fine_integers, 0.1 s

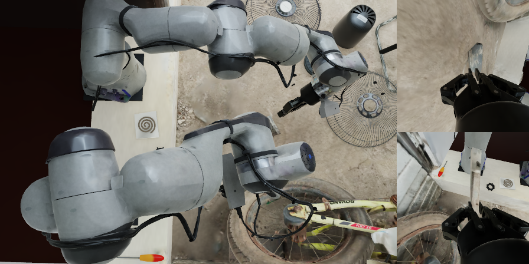R 303 -159 335, -57 -16 -80, -26 97 -1, 23. L 572 114 65, -59 -37 -72, -65 -30 70, 16. Camera 245 -194 1438, 1 17 -99, 100 1 1
30307,-15903,33468,3255,-24888,1212,2343,57189,11400,6472,20553,-12656,-4423,1557

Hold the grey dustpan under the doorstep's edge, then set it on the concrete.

30005,-15932,33669,3349,-24964,1055,45,57779,9999,5283,20603,-12269,-4486,1527
